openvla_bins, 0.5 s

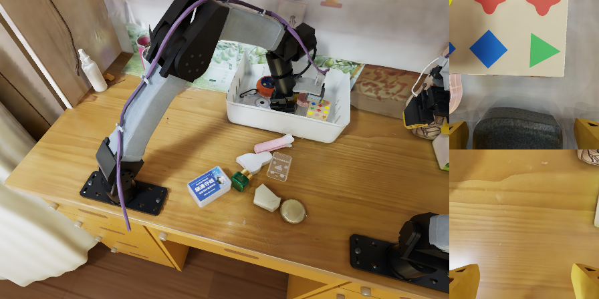R 437 -52 543, 2 39 92, 99 15 -8, 64. L 195 -116 741, 36 63 68, -33 77 -54, 76. Camera 560, 1 -58 -82

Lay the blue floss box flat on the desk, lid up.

128 128 128 128 128 128 179 126 86 64 130 127 125 209
